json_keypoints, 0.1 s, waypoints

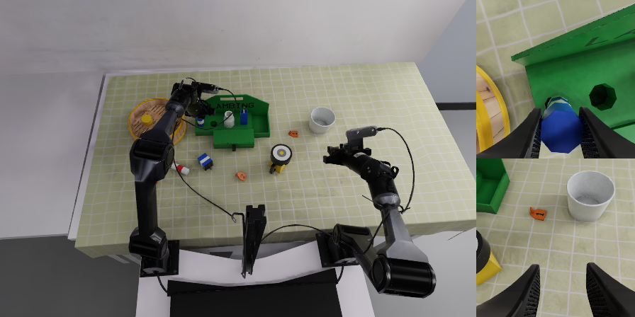R 269 -291 190, 73 13 -67, 16 -99 -1, 34. L 498 164 95, 33 -10 -94, -27 -96 0, 27. Camera -196 48 991, 48 -2 -88, -5 -100 0
{"right": {"points": [180.4, -306.4, 269.8, 264.0, -264.2, 190.0, 273.0, -317.8, 189.5]}, "left": {"points": [458.9, 175.4, 207.4, 491.9, 141.2, 94.7, 504.5, 186.7, 94.5]}}

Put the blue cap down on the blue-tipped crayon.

{"right": {"points": [180.7, -306.1, 270.3, 264.1, -263.8, 190.1, 272.9, -318.4, 189.5]}, "left": {"points": [458.8, 176.4, 207.2, 488.5, 129.2, 95.0, 508.1, 198.7, 94.2]}}
